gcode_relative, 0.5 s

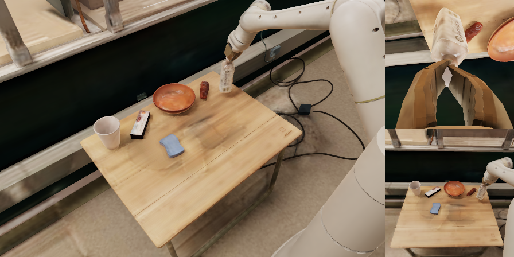R 751 -304 236, 44 -7 -89, 15 99 0, 36. Camera 20 542 952, 52 -45 -73, -65 -76 0

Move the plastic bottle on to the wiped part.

G91 G1 X56.3 Y-38.1 Z-24.6 A0.1 B-0.3 C-4.7 S0.0
